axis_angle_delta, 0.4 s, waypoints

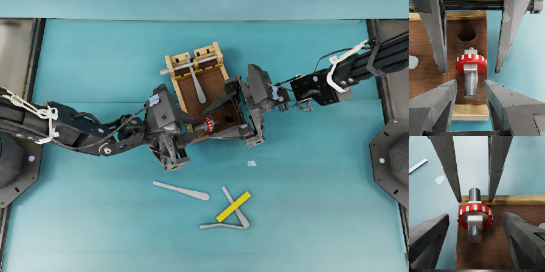R 81 -11 47, -28 92 -29, 96 30 0, 44. L 69 20 57, 29 -77 -57, -94 -34 -1, 24. Camera -134 -1 685, 28 1 -96, 1 -100 0

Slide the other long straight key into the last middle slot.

right position: 0.0 -1.8 2.7; rotation: 0.57 -0.76 -0.29 1.3; gripper: 4.4
left position: 0.4 1.5 2.8; rotation: -0.92 -0.33 0.22 2.2; gripper: 2.4
